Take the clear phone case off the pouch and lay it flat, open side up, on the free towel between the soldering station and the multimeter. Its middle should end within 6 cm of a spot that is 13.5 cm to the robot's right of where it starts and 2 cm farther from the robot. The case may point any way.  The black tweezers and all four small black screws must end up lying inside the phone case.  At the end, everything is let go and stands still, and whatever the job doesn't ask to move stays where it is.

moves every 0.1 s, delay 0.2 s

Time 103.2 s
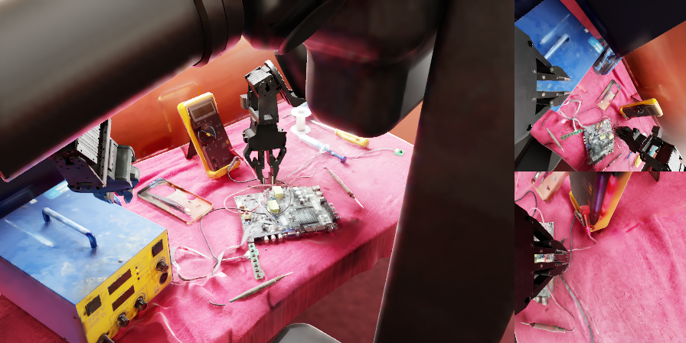C535 R501669475505598480597500524013e570568490 L441622405498586550600500504019e436542302

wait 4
R500500500500500500486
R500500500500500500486
R500500500500500500494
hold
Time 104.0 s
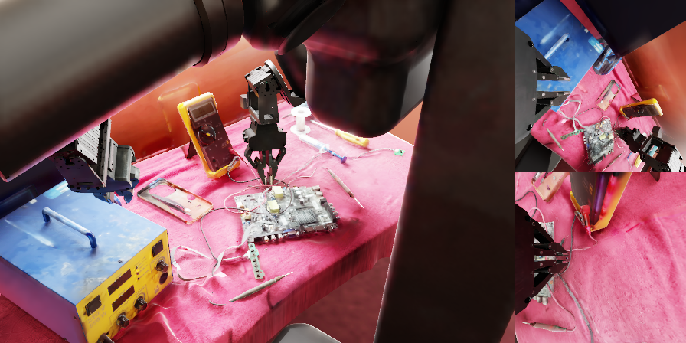C535 R501668475505598480597500524003e570568490 L441622405498586550600500504019e436542302

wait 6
R500499500500500500514
R500498500500500500511
R500499500500500500508
hold
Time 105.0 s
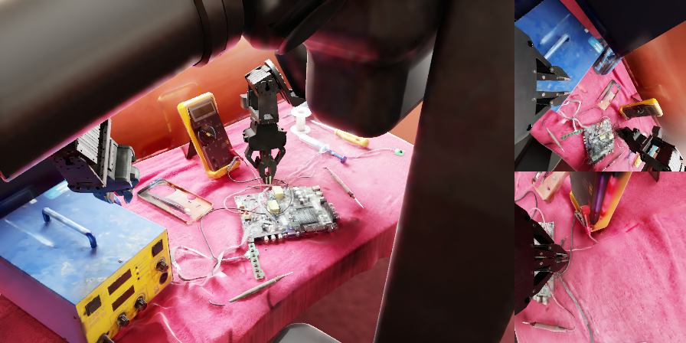C535 R501668475505598480597500524005e570568490 L441622405498586550600500504019e436542302

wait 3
R500501500
hold
R500502500
R500502500
R499502499
R499502498
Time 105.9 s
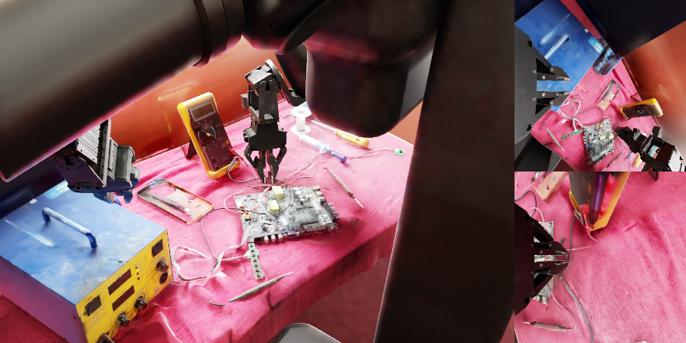C535 R501669476506598480597499524010e570568490 L441622405498586550600500504019e436542302

R499502498
R499502498
R499502498
R500503498
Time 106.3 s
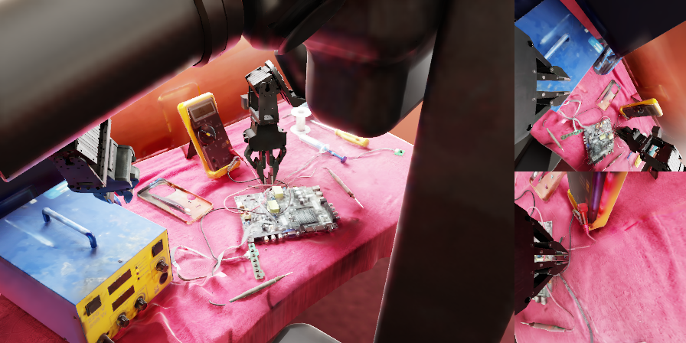C535 R501669476506598480597499524010e570568490 L441622405498586550600500504019e436542302

R500500500
hold
R500499500
hold
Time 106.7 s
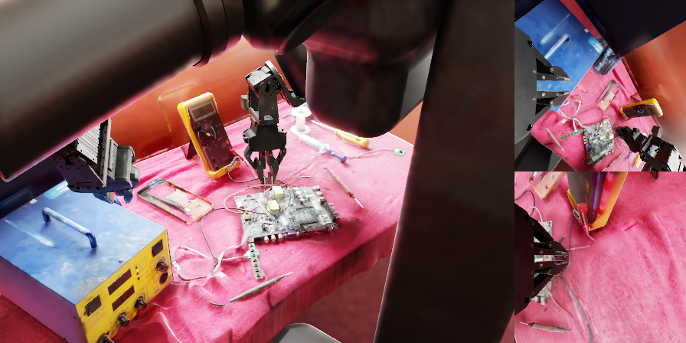C535 R501669476506598480597500524010e570568490 L441622405498586550600500504019e436542302

R500500500500500500490
R500500500500500500490
hold
hold
hold
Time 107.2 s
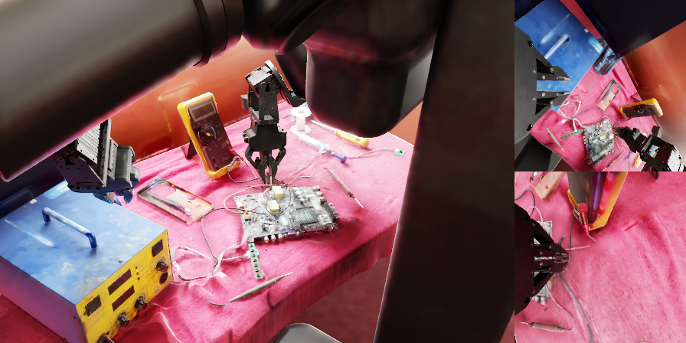C535 R501669476506598480597499524004e571568491 L441622405498586550600500504019e436542302

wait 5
R500478500
R500456500
R498468502
R498489501
hold
R500500500
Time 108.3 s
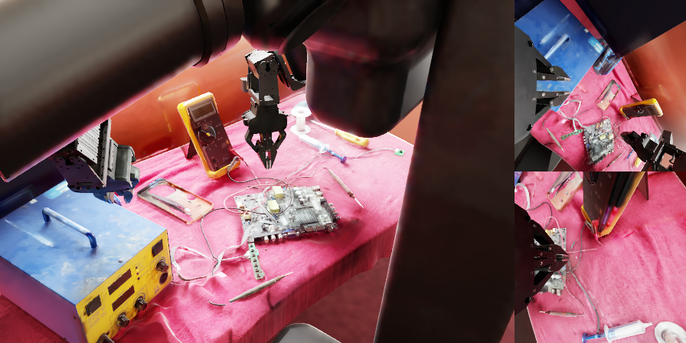C535 R501658476505598480597500524000e574564493 L441622405498586550600500504019e436542302

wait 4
R500507498506497502514
R500513498511494504512
R501512493508494503510
R501510494505496502500
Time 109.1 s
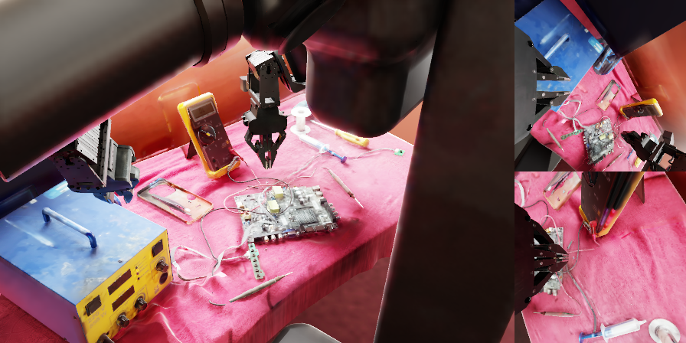C535 R501660476503599489596500528009e575565492 L441622405498586550600500504019e436542302

R500509497504498502500
R501508496503498501500
R500506497503498501500
R499506497502498501500
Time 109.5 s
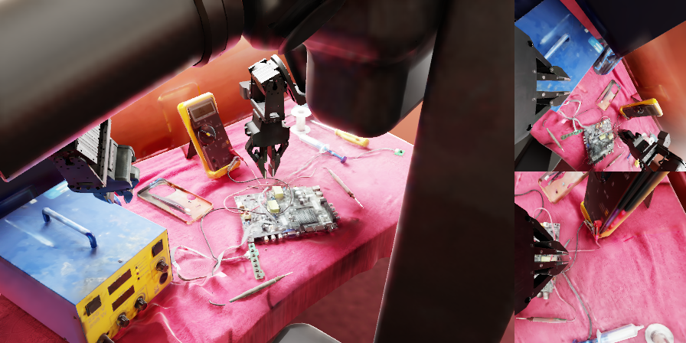C535 R501664476501600495595500531011e575566491 L441622405498586550600500504019e436542302

R500506497502498501500
R500506498503498501500
R500504498
R500502497
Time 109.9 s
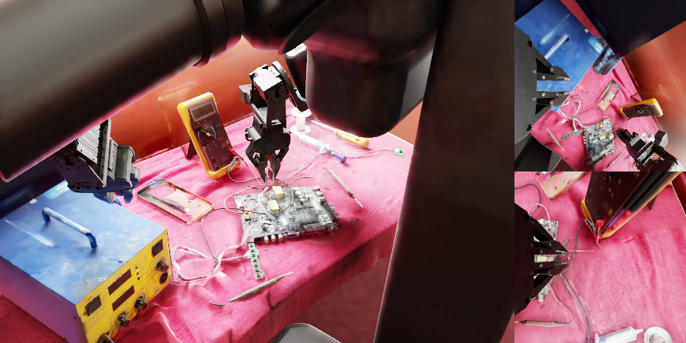C535 R501666475500600500594500534011e575568490 L441622405498586550600500504019e436542302

hold
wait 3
R499502499
R499505499
R500504500
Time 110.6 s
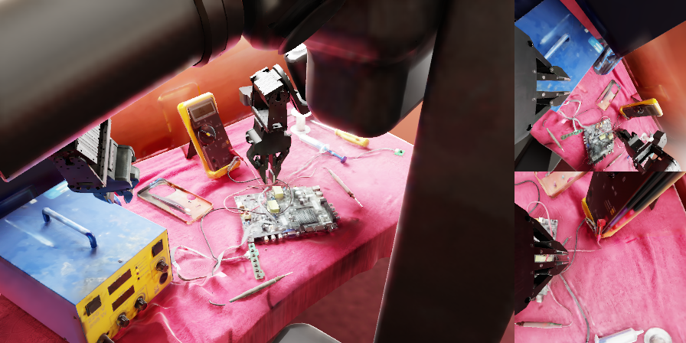C535 R501667475499600500594501534011e575568490 L441622405498586550600500504019e436542302

R501503500
R500503500
R501504500
R501503500
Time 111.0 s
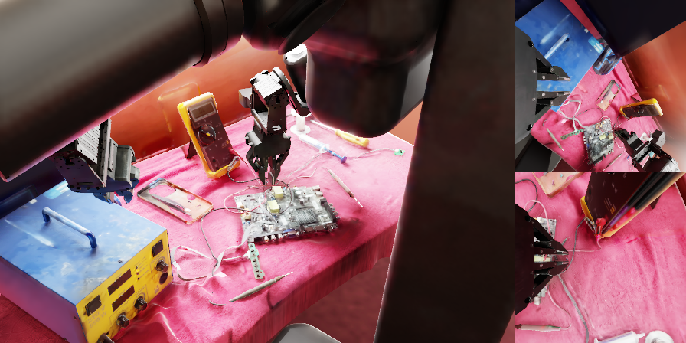C535 R501669475499600500594501534011e574569489 L441622405498586550600500504019e436542302

R501503500
R501503500
R500500500
hold
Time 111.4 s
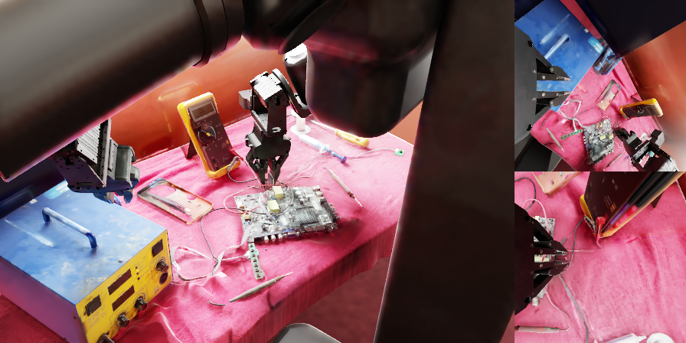C535 R501669475499600500594501534011e574569489 L441622405498586550600500504019e436542302

hold
R501499500
R501498500
R501498500
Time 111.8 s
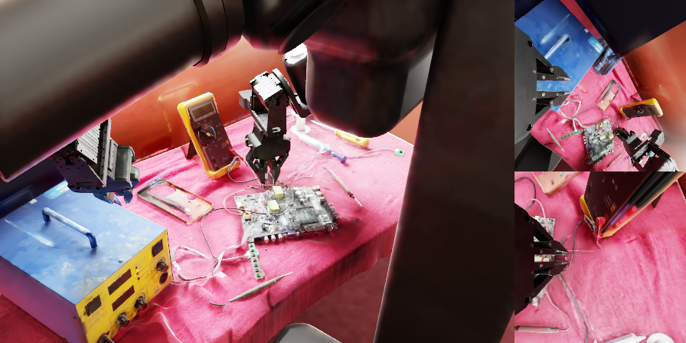C535 R501669475499600500594501534011e574569489 L441622405498586550600500504019e436542302

hold
hold
R501500502
R501500502
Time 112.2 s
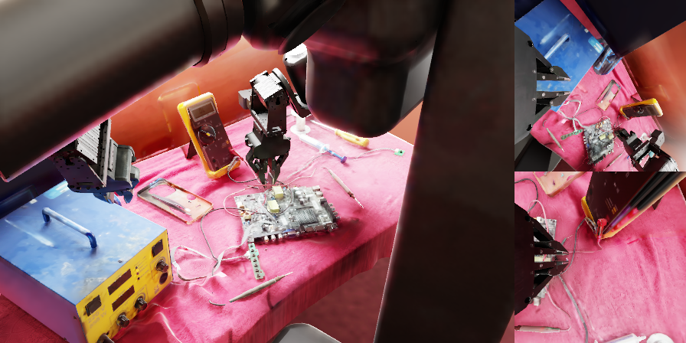C535 R501669474499600500594501535011e574569489 L441622405498586550600500504019e436542302

hold
hold
hold
hold
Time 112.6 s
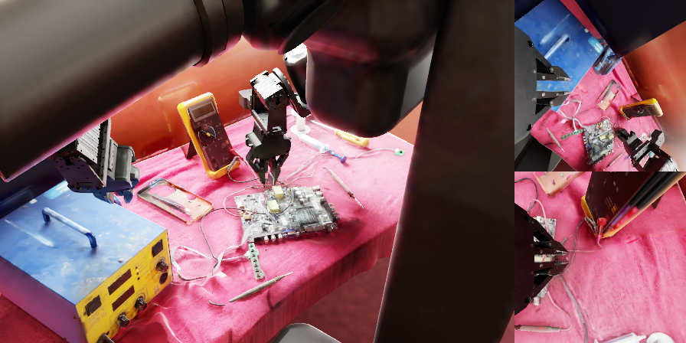C535 R501669475499600500594501535011e574569489 L441622405498586550600500504019e436542302

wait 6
R501499500493500498500
R502498501487501495500
R499498507489501496500
R496500505491500497500
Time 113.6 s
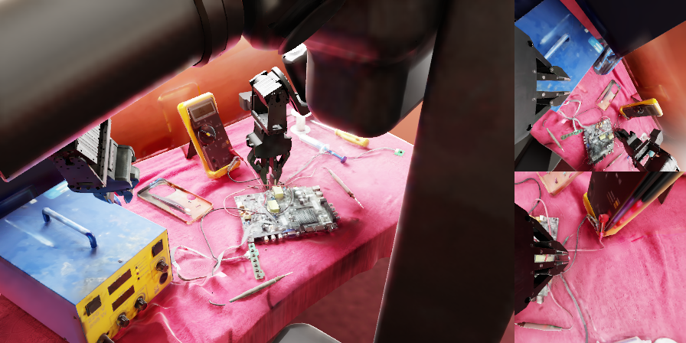C535 R502669474503600492594500535011e573568490 L441622405498586550600500504019e436542302

R496500503495500499500
R495500505
R497501502505500502500
R497501500510500504500
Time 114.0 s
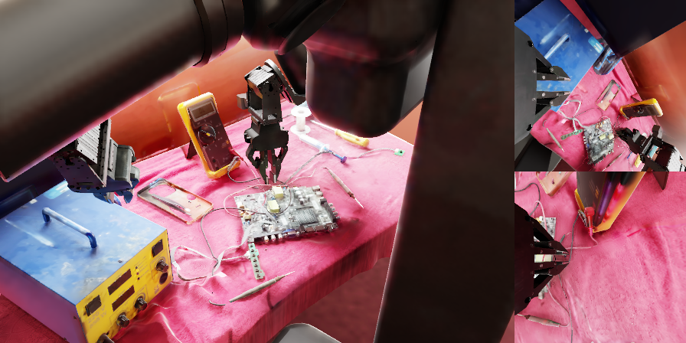C535 R502668476507598482594500534011e570567491 L441622405498586550600500504019e436542302

R501502495512499504500
R503503494512499504500
R503502494506500502500
R503502495
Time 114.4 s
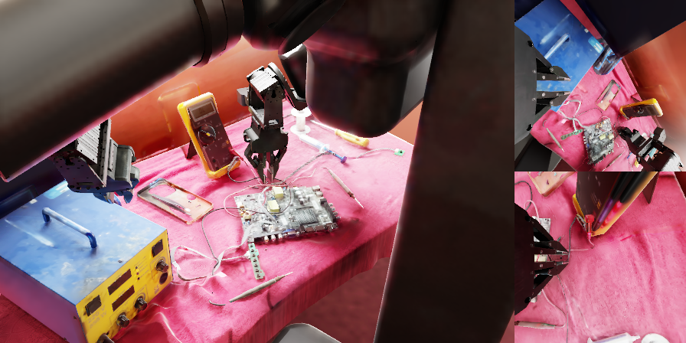C535 R500669478501600497594500534012e572568490 L441622405498586550600500504019e436542302

R501502499
R501503498
R500503498
R500503498
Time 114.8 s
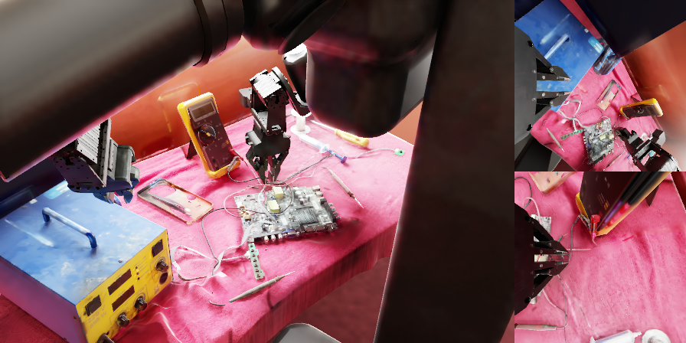C535 R501669477500600501594500534012e574568490 L441622405498586550600500504019e436542302

R500503498
R500500500
hold
hold
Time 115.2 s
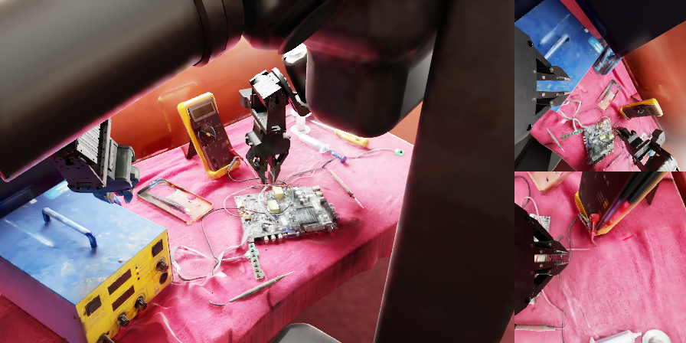C535 R501669477500600501594500534012e574568490 L441622405498586550600500504019e436542302

hold
hold
hold
hold
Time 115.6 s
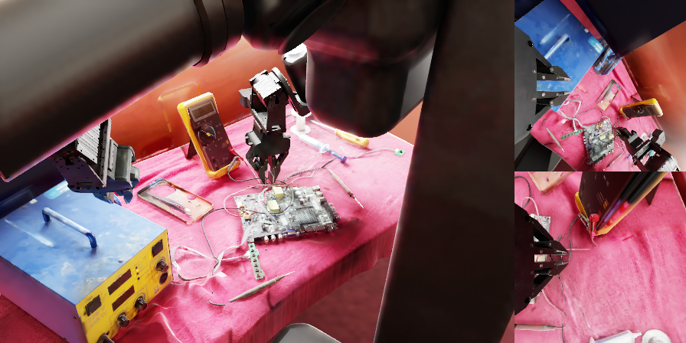C535 R501669477500600500594500534012e574568490 L441622405498586550600500504019e436542302

hold
hold
hold
hold
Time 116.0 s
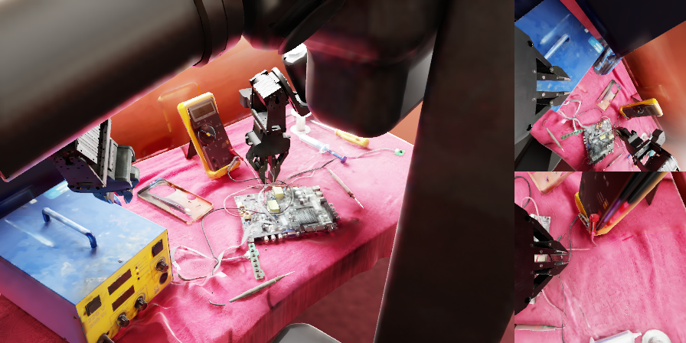C535 R501669477500600500594500534012e574568490 L441622405498586550600500504019e436542302

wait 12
R501499499
R501498498
R501499496
R501500495
R500500495
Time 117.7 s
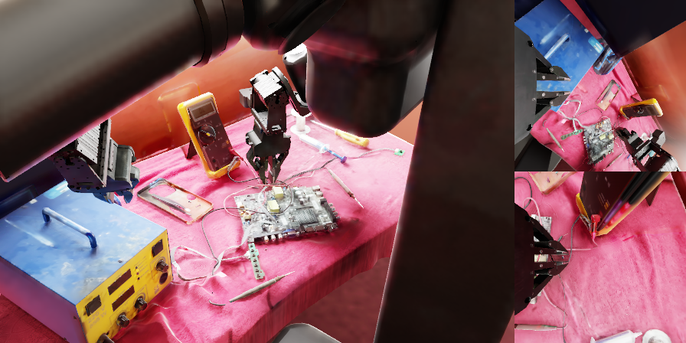C535 R501669476500600500594500534012e574568490 L441622405498586550600500504019e436542302

R499500497
R499500498
hold
hold
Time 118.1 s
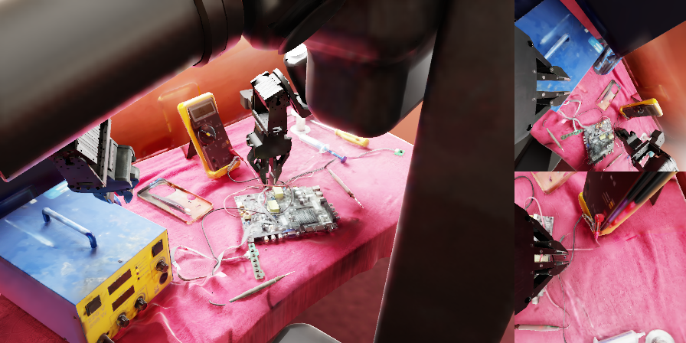C535 R502669475500600500594500534012e574569489 L441622405498586550600500504019e436542302

hold
hold
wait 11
R499501500
hold
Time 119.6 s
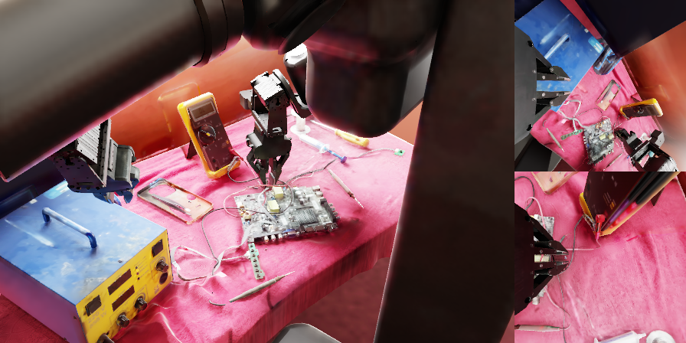C535 R502669475500600500594500534012e574569489 L441622405498586550600500504019e436542302

hold
R500501501
R500502501
hold
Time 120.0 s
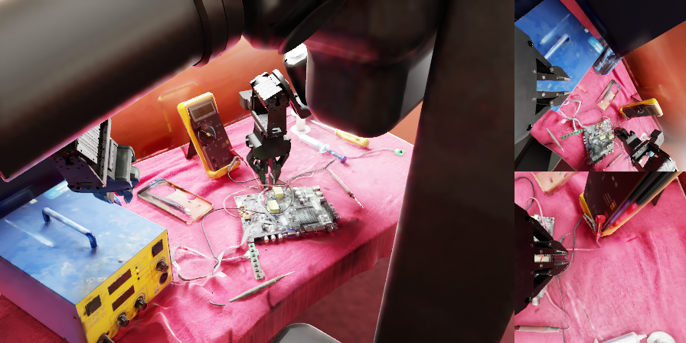C535 R501669475500600500594500534012e574569489 L441622405498586550600500504019e436542302

R500501499
R500502499
R500502499
R500500500
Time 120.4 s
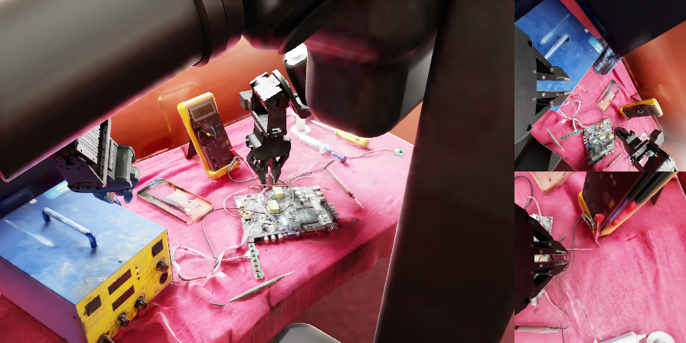C535 R501670475500600501594500534012e574569489 L441622405498586550600500504019e436542302

hold
hold
hold
hold
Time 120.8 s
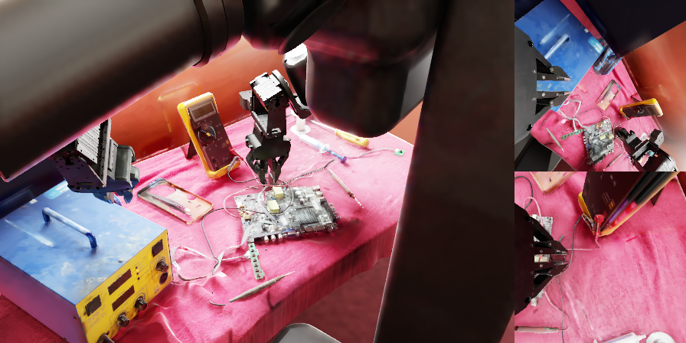C535 R501670475500600500594500534012e574569489 L441622405498586550600500504019e436542302

R500500500500500500488
R500500500500500500488
R500500500500500500494
R500500500500500500496
hold
